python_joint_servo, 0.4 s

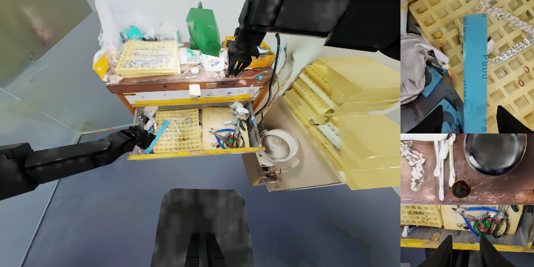R joints -95 23 97 -80 -113 -52 68, 659 -99 315, 9 12 -99, 4 -99 -12, 24. L joints 35 -61 -80 110 54 31 -25, 501 278 86, 64 -17 -75, -43 -88 -17, 48. Torso joints 109. Base. Camera 219 21 567, 52 1 -85, 2 -100 0
right.servo_j([-1.654, 0.397, 1.699, -1.389, -1.968, -0.908, 1.187])
right.gripper.move(0.024)
left.servo_j([0.607, -1.073, -1.389, 1.919, 0.941, 0.536, -0.444])
left.gripper.move(0.048)
torso.move(0.109)
base.move(0.000, 0.000, 0.000)

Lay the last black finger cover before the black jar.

right.servo_j([-1.648, 0.471, 1.676, -1.605, -1.997, -1.035, 1.124])
right.gripper.move(0.023)
left.servo_j([0.572, -1.054, -1.366, 1.892, 0.932, 0.516, -0.448])
left.gripper.move(0.049)
